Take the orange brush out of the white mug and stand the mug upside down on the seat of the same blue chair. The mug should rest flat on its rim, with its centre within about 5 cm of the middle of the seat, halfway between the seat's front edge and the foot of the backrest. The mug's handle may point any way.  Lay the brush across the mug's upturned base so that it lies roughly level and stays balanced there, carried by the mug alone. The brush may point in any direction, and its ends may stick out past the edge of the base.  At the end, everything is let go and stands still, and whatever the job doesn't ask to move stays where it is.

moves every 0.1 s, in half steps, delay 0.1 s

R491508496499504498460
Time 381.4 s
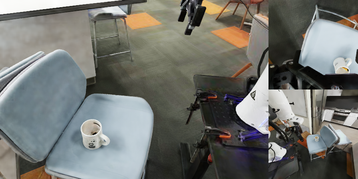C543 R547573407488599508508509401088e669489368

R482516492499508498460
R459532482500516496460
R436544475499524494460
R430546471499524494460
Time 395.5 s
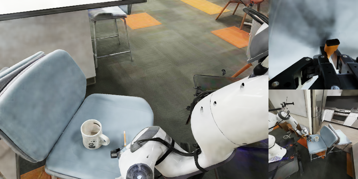C543 R498686354489575565401499484015e577545310

R516510500500508496490
R516510500498508497490
R516510500498508497490
R516510500498508497490
R516510500498508497490
R516510500498508497490
R516510500498508497490
R515508498499508498490
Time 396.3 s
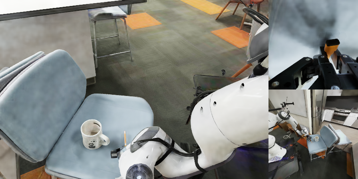C543 R498687354489575565401499485015e577545311

R511506498499506498490
R506502499
R504502500
R504502500
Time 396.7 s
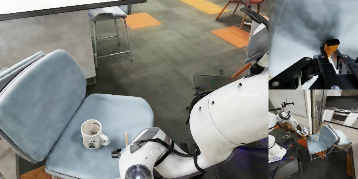C543 R499688354491575565401499487015e576545311

R504502500
R504500500
R504500500
R504500500
R504500500
R504500500
R504500500
R504500500499500498525
R504500500499500498525
R504500500499500498524
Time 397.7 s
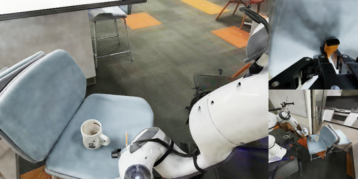C543 R499687354492575566401500488024e576545311

R503502498500500500516
R500500496498500501507
R500500496
hold
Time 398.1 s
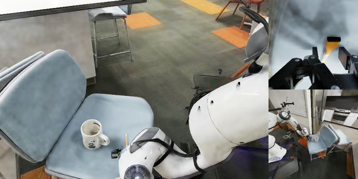C543 R500688354493575566401500489040e576545311

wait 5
R498488497498494501500
R496478498497490499500
R494454497496478500500
R491430501495464499500
R485416506496452498500
R484412509495446496500
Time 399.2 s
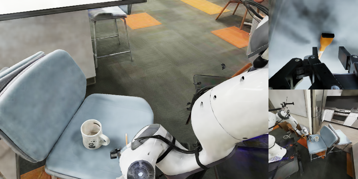C543 R498684353487577562402499481040e577541311

R480422509494444494500
R476436510494442494500
R470446508496442493500
R467452508496442493500
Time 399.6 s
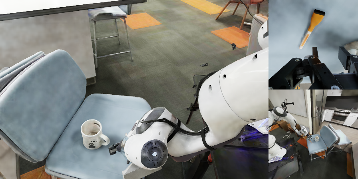C543 R493675353472580554410498457040e580534312

R465454507498442492500
R464456505498440492500
R463456503498440492500
R461458504497442490500
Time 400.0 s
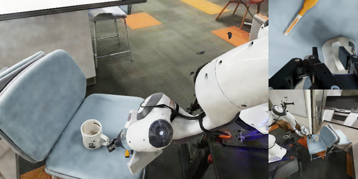C543 R486670353461582543424498435040e579531314

R465460507498446489500
R466462506499450491500
R474468504500460493500
R481474499501468495500
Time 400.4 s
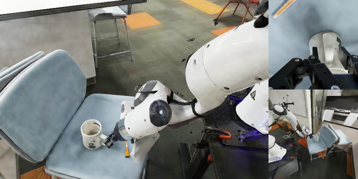C543 R481665354455584530443499418040e575529319

R489482497502478496500
R493488495503484498500
R495490496503488498500
R498492497503490498500
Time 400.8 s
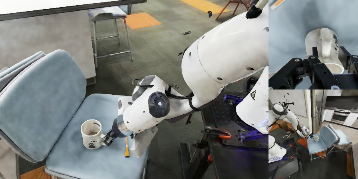C543 R480664354454585527447499415040e574528321

R499492498503490498500
R499492498503490498500
R499492498503490498500
R499492498503490498500
R499492498503490498500
R497492499502492499500
R497494502
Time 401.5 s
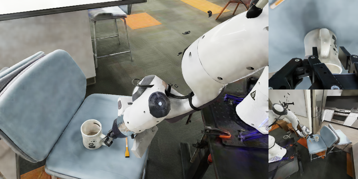C543 R480664353454585527449500414040e574528321

R498496504
R500498504
R500498504
R500498504
R500498504
R500498504
R500498504
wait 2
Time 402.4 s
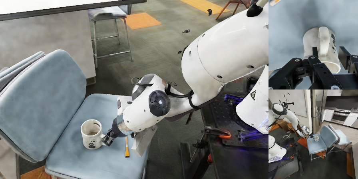C543 R479663353454585526451500413040e574528322

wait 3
R499510503
R493516504
R483534510
R475548512
R468556512
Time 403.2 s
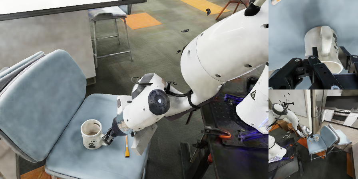C543 R479664355454585526451500413040e573528322

R465558511500502500500
R466554506
R469548502
R470542501
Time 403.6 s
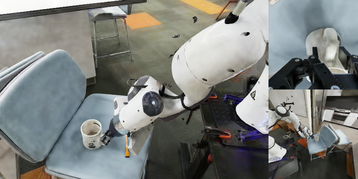C543 R476670357455585526451500413040e569533324

R475538501
R479536500
R480536502
R480536502
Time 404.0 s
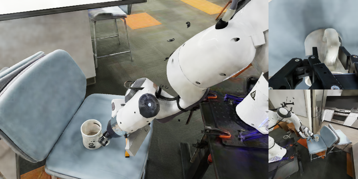C543 R474672358455585526451500413040e567535325

R481534499
R484530500
R487526498
R489522497
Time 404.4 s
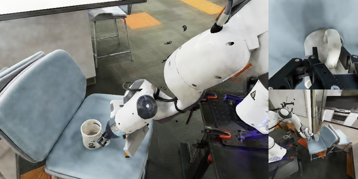C543 R473674358455585526451500413040e566537326

R491520496
R493520495
R493520495
R493520495
R493520495
R494520497
R492520498
R495518499
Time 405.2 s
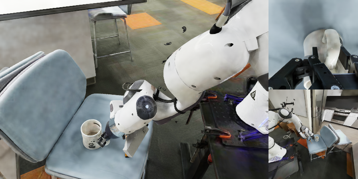C543 R473674358455585526451500413040e566537326

R495516499
R495514499
R495512499
R495512499
R495512499
R496512500
R496512500
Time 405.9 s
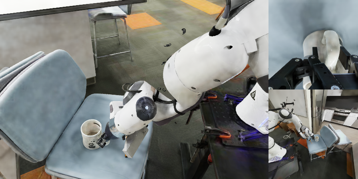C543 R472675358454585526451500413040e565538326

R496512500
R496510500
R496508500
R498508501
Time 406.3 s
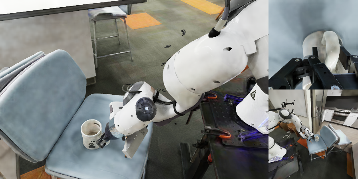C543 R472675358454585526450500413040e565539326

R498508501
R498508501
R498506501
R498506501
R498504501
R498504501
R498504501
R498504501
R498504501
R500504500
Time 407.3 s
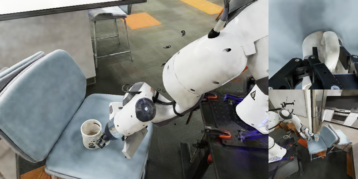C543 R472676358454585526450500413040e565539326

R501504502
hold
hold
hold
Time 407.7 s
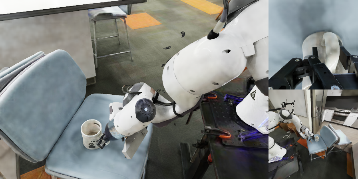C543 R472676358454585526450500413040e565540326

hold
R498500501500500500460
R498500501500500500460
R498500501500500500463
R501500502500500500473
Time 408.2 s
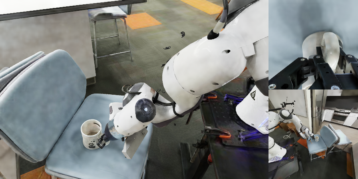C543 R472676358454585526450500413023e565540326

R500500500500500500482
R500500500500500500482
R500500500500500500482
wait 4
R500486500498504497490
R500474500496506493490
R503458501490514483490
R504440500482520473490
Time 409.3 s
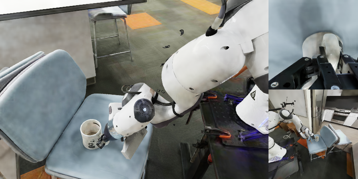C543 R471676358457586527448500415018e563536333

R506428503475526466490
R504418507472528463490
R506418510468528465490
R506426506468528465490
